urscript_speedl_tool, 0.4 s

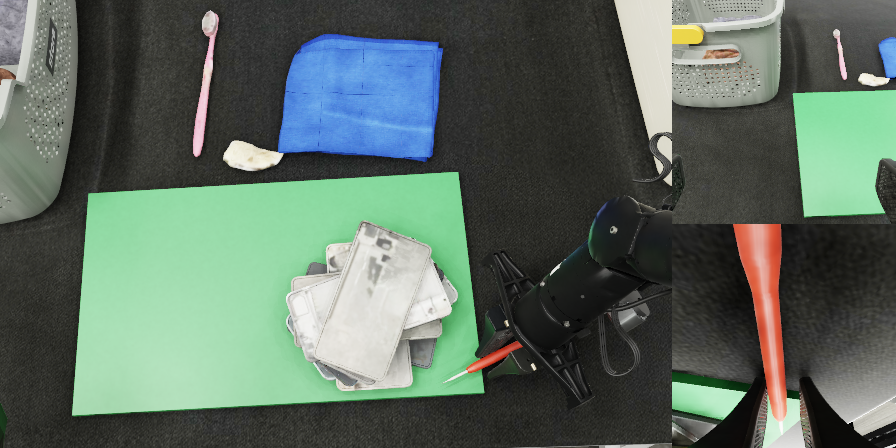R 137 839 205, -41 89 -21, 43 -2 -90, 18. L -328 610 106, 1 50 87, 100 1 -1, 107. Camera 854, -3 92 39, 100 3 0

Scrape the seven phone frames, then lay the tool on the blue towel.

speedl(in_tool([-0.001, 0.001, -0.001, 0.01, 0.00, 0.00]), a=5) # right
rq_move(255) # right
speedl(in_tool([0.000, 0.000, 0.000, 0.00, 0.00, 0.00]), a=5) # left
rq_move(0) # left
